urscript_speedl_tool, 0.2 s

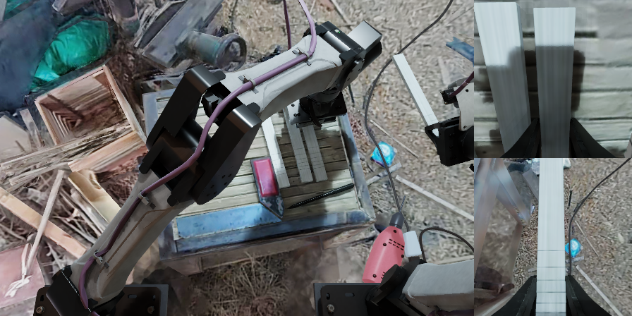R 354 634 301, -18 78 60, 96 1 28, 20. L 130 687 349, -1 99 10, 98 -1 18, 20. Camera 698, -1 93 36, 100 1 0

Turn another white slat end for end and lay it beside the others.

speedl(in_tool([0.000, 0.000, 0.000, 0.00, 0.00, 0.00]), a=5) # right
rq_move(255) # right
speedl(in_tool([0.001, -0.004, 0.000, 0.01, 0.00, 0.01]), a=5) # left
rq_move(255) # left
